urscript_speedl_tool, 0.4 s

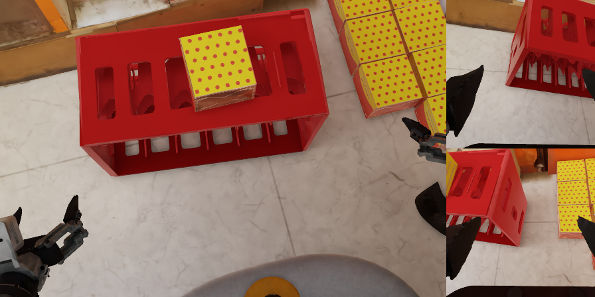R 310 804 248, -37 66 65, 93 22 30, 88. L -252 802 110, 1 65 76, 96 -23 19, 88. Camera 1227, 0 97 23, 100 0 0

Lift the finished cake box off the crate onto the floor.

speedl(in_tool([0.031, -0.061, 0.068, -0.07, -0.23, 0.63]), a=5) # right
rq_move(30) # right
speedl(in_tool([0.023, 0.068, 0.069, 0.08, -0.23, -0.62]), a=5) # left
rq_move(30) # left
